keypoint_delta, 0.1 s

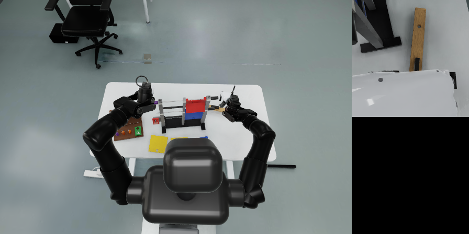R 280 1054 664, -46 88 13, 15 -7 99, 31, tips -54 112 197, -55 179 187, -64 128 153, -84 130 144, -104 131 134. L -136 864 562, 27 96 -4, -8 6 99, 41, tips 39 120 193, 43 186 194, 56 130 159, 76 134 150, 96 137 141. Camera 1190, -1 88 47, 100 1 0

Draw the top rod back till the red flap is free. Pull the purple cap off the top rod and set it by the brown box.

R499442487504503492503501504t500500500i500500500 L500500500501499496500500505t500500500i500500500
